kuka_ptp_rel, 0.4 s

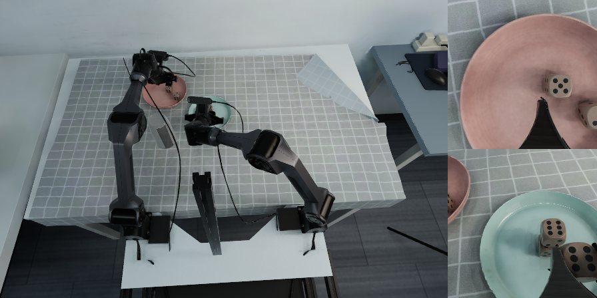R joints 58 130 -98 -62 59 100, 403 49 87, 77 -16 -61, -18 -98 3, 25. L joints -5 138 -128 -4 61 6, 573 233 82, 37 -8 -92, -20 -98 0, 49. Camera -196 -7 937, 46 0 -89, -4 -100 -2

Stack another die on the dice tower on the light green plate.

R: PTP_REL {A1 -4.15, A2 3.26, A3 -4.86, A4 0.29, A5 -3.09, A6 -4.09}
R: GRIP(0.0)
L: PTP_REL {A1 0.12, A2 4.76, A3 -1.80, A4 -0.88, A5 -3.35, A6 0.53}
L: GRIP(49.7)
